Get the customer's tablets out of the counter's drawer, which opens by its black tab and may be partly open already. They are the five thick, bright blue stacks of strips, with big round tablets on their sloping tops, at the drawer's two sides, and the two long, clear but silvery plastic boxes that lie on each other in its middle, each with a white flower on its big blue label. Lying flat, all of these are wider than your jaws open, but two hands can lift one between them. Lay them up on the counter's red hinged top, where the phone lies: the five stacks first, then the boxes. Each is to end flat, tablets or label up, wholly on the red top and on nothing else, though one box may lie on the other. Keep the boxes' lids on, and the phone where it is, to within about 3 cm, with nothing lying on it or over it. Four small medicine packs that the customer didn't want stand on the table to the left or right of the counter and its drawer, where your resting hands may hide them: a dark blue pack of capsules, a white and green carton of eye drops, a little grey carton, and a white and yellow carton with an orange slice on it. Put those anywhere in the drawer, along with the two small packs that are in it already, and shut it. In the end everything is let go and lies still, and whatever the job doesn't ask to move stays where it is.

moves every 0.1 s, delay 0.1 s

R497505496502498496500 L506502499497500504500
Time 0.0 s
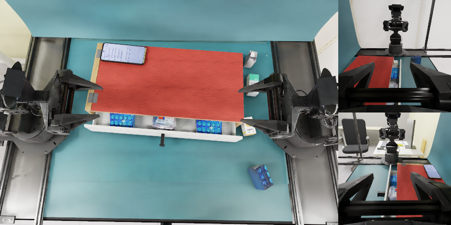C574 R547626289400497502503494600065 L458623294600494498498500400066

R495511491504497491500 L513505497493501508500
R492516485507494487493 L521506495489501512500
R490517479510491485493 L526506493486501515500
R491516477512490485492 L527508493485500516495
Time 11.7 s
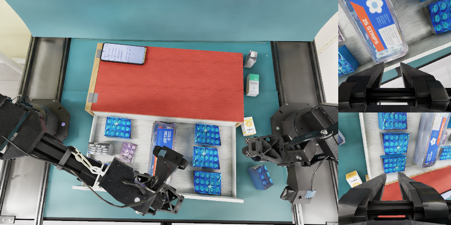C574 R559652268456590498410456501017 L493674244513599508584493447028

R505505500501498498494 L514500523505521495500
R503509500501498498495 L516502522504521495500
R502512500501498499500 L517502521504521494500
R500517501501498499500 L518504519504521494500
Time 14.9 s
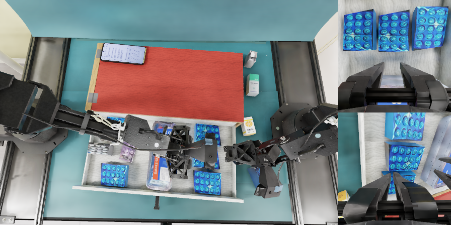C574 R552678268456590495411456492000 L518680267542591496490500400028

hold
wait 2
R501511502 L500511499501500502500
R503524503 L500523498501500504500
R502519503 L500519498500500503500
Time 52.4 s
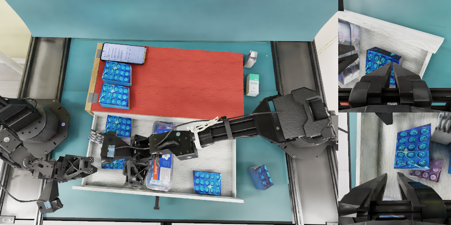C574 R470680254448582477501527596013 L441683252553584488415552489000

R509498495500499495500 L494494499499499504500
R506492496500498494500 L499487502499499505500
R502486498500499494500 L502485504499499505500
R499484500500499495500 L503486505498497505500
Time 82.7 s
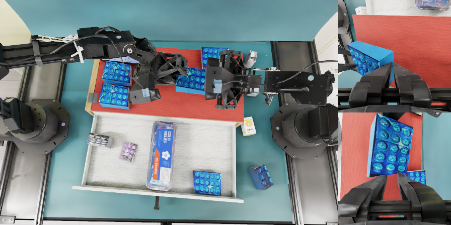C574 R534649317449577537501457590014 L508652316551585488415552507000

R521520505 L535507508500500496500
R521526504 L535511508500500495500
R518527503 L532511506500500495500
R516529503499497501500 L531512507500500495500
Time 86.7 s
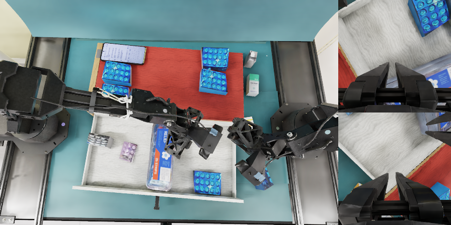C574 R554672278455588517425453548009 L520678276536591480450500413011

R501513462505482493500 L500493466491482501500
R501512461505483493500 L499495466491482501500
R501512462505483494500 L500495465491482501500
R502511464504484494500 L500495468492484500500
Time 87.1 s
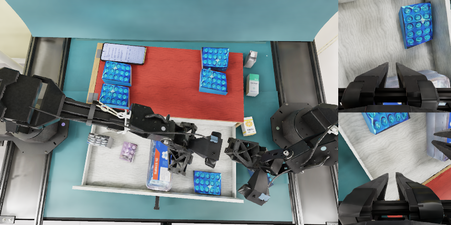C574 R553674267457590512415456529009 L519679264537590478473488404012

R503511473503488495500 L501494477495489499500
R503510477503490496500 L502492482496491499500
R503510479503491496500 L501492483496491499500
R504509479503491496500 L502491485496492498500
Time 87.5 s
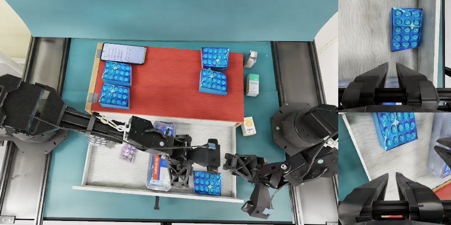C574 R552676259459591509411458517009 L518681256537590478490480403012

R504509482503492496500 L503490485496494497500
R504508486502494497500 L503490488497496498500
R504507487502495497490 L502490490498496498505
R504507487502495497490 L503490490498496498505
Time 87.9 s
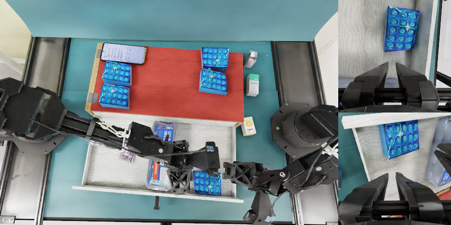C574 R551676255460591508409460510005 L517682252538590477498476403013

R504508486503494497500 L504488489498496497500
R504508486503494497500 L504488489497496497500
R505507489502495497500 L505487492498498496500
R505507493502497498500 L505487495499499496500
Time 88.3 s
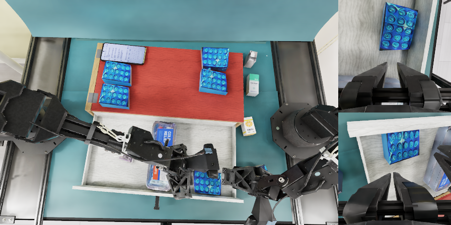C574 R551677252461592507408461505000 L517683250538590477504474404017

R505506495501498498500 L505486497499499496500
R505506495501498498500 L504486498500500497500
R505506495 L504487498500501497500
R505506496502498498500 L505486498500501496500
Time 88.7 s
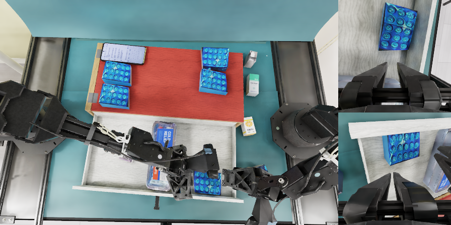C574 R551677252461592507408461504000 L517683249538590477505473404017

R504505496 L503488498499500497500
R503503498 L503489499
R501501499 L502490499
L502491499
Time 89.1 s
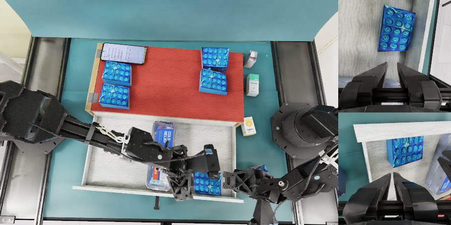C574 R552678251463592507407462502000 L518682249539589477504473404017

L501494499
L500498499
hold
hold
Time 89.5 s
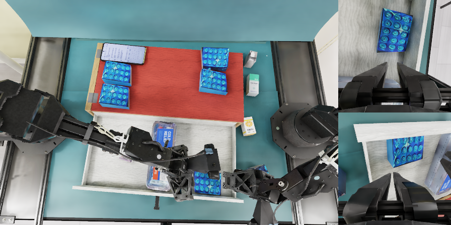C574 R552678251463593508407463502000 L518680249541588477504473404017

hold
R499511500 L503510501
R498523499 L505520501
R500529499 L504529501
R502529501 L501535500
R503525502 L499534502
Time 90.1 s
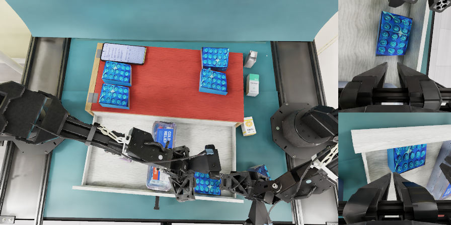C574 R551685249462592507408462502000 L520683248543587476504472404017

R503520502 L496532502502501503500
R503517502 L496529501502501503500
R502514502 L496527500501500503500
R502512502 L496525499501501503500
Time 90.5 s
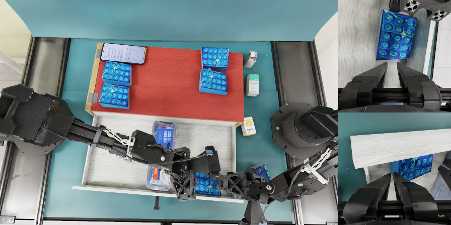C574 R550690249462592507408462502000 L521688248544587476504472404017

R502511502 L497524500501501503500
R502508503 L496521500502501503500
R501508501 L497521499502501503500
R500509501 L499520499501500503500
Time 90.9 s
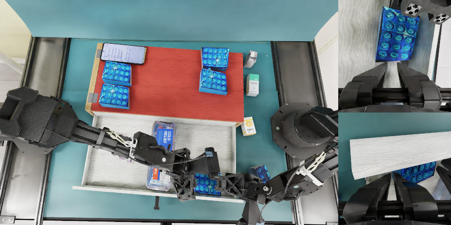C574 R549693248462592507408462501000 L521691247543587476503472404017

R500506501 L499516499
R500502501 L499513500
L499511501
L498511500
